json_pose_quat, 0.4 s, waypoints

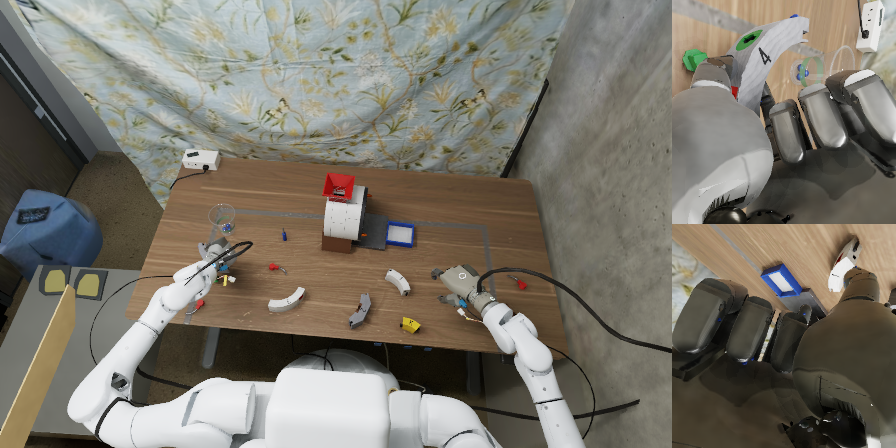R 410 -292 194, 25 7 -97, -93 -26 -26, 48, tips -42 -144 235, -37 -204 236, -9 -152 134, 12 -153 130, 32 -157 124. L 493 436 103, 24 66 -71, 92 -38 -5, 21, tips -51 153 226, -52 186 228, -23 155 128, -2 156 126, 18 164 119. Camera -106 5 1329, 54 2 -84, 6 -100 1
{"right": {"position": [0.410, -0.292, 0.194], "rotation": [0.105, -0.790, 0.599, -0.077], "gripper": 0.048, "thumb": [-0.042, -0.144, 0.235], "index": [-0.037, -0.204, 0.236], "middle": [-0.009, -0.152, 0.134], "ring": [0.012, -0.153, 0.130], "little": [0.032, -0.157, 0.124]}, "left": {"position": [0.493, 0.436, 0.103], "rotation": [0.228, -0.775, -0.506, -0.301], "gripper": 0.021, "thumb": [-0.051, 0.153, 0.226], "index": [-0.052, 0.186, 0.228], "middle": [-0.023, 0.155, 0.128], "ring": [-0.002, 0.156, 0.126], "little": [0.018, 0.164, 0.119]}}

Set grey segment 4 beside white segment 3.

{"right": {"position": [0.411, -0.292, 0.194], "gripper": 0.051, "index": [-0.037, -0.203, 0.236]}, "left": {"position": [0.466, 0.310, 0.105], "rotation": [0.149, -0.871, -0.313, -0.348], "gripper": 0.000, "index": [-0.052, 0.185, 0.228]}}
